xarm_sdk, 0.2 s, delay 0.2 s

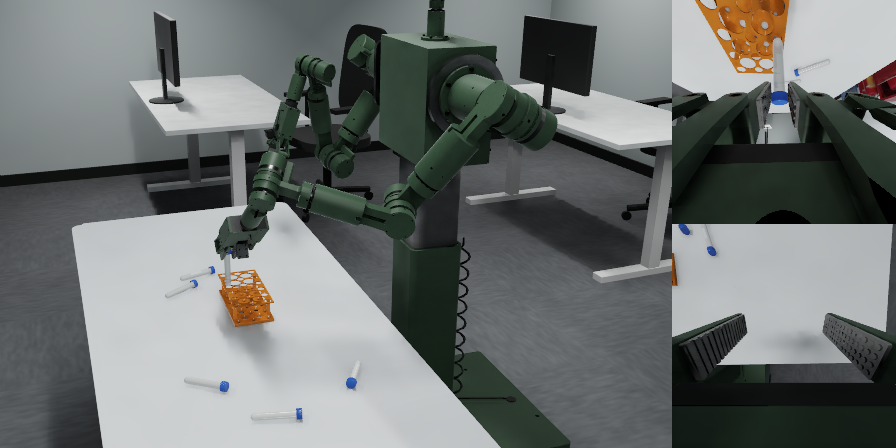R 377 -433 209, 32 0 -95, 0 -100 0, 85. L 592 12 149, 9 -77 -63, 100 9 4, 20. Base. Camera 898 1808 883, -29 -89 -34, -95 31 0
right.set_servo_cartesian([377.1, -433.3, 208.5, -179.9, -18.7, -0.3])
right.set_gripper_position(850)
left.set_servo_cartesian([591.9, 12.0, 148.6, 176.8, 50.9, 92.6])
left.set_gripper_position(202)
base.move(0.0, 0.0, 0.0)

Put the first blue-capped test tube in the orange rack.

right.set_servo_cartesian([377.1, -433.6, 208.4, -179.9, -18.7, -0.4])
left.set_servo_cartesian([591.5, 11.4, 122.2, 176.8, 50.9, 92.6])
left.set_gripper_position(139)
